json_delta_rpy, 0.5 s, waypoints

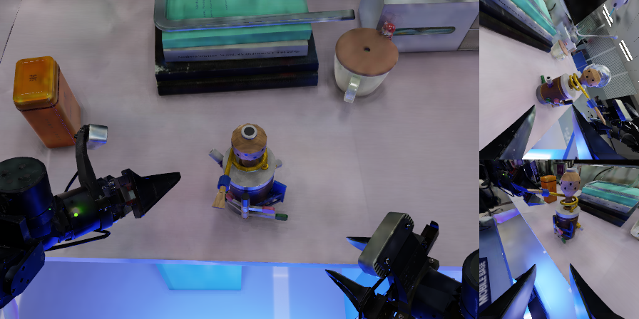R 177 -126 103, 53 72 -44, 80 -60 0, 49. L 284 108 110, 51 -82 -28, -31 -47 82, 49. Camera 6 3 682, 48 1 -88, 0 -100 -1

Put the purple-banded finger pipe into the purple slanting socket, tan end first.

{"left": {"position": {"x": -1.1, "y": 5.4, "z": 8.6}, "rotation": {"roll": 0.0, "pitch": -1.5, "yaw": 0.0}, "grip": 0.58}}
